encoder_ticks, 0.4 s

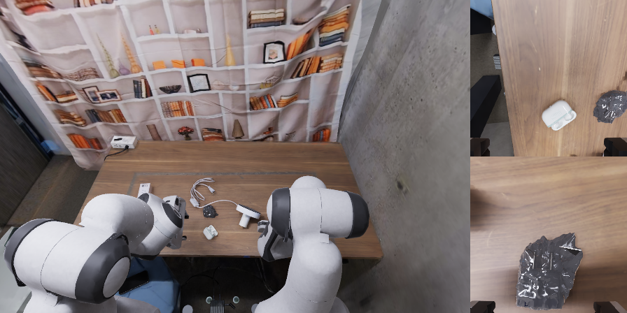R joints 3 15 -10 -163 -16 188 63, 379 -274 65, 17 -3 -98, -14 -99 0, 68. L joints -11 -6 -8 -161 -64 159 -2, 365 138 158, 14 -38 -92, 99 0 15, 78. Camera -130 -68 1141, 67 0 -74, 0 -100 0
2086,2220,1934,197,1864,4187,2768,68,1928,1977,1958,211,1320,3854,2026,78

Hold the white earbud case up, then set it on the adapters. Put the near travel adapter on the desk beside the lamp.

2086,2224,1933,199,1863,4188,2768,69,1886,2134,1923,311,952,3942,2089,78
